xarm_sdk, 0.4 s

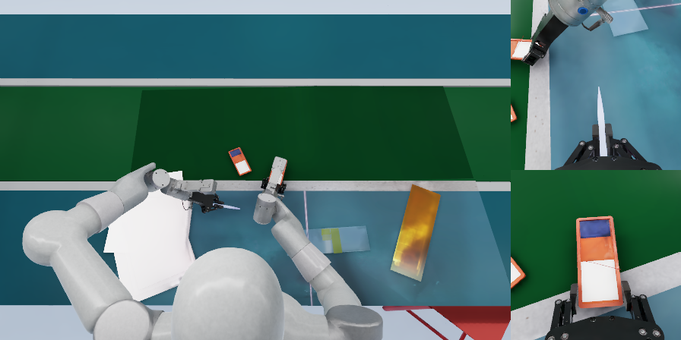R 530 -87 37, 67 -17 -72, -25 -97 -1, 52. L 411 113 100, -6 -74 -67, -100 7 0, 7. Camera 37 -26 1227, 42 1 -91, 3 -100 0
right.set_servo_cartesian([530.1, -86.7, 37.0, -179.4, -43.8, -14.7])
right.set_gripper_position(628)
left.set_servo_cartesian([410.7, 113.2, 99.6, 180.0, -47.8, -94.3])
left.set_gripper_position(87)

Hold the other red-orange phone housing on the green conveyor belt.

right.set_servo_cartesian([468.2, -80.3, 39.7, -179.8, -44.3, -5.1])
right.set_gripper_position(140)
left.set_servo_cartesian([410.7, 113.1, 99.7, 180.0, -47.9, -94.3])
left.set_gripper_position(0)
